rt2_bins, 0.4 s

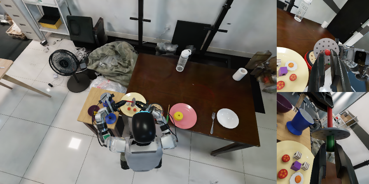R 310 22 194, 54 84 3, 54 -37 75, 13. L 309 101 229, 41 -91 8, -75 -29 60, 9. Camera -149 32 1163, 49 -3 -87, -6 -100 0

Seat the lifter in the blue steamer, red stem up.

0 128 128 128 129 128 128 255 129 129 128 128 128 128 255
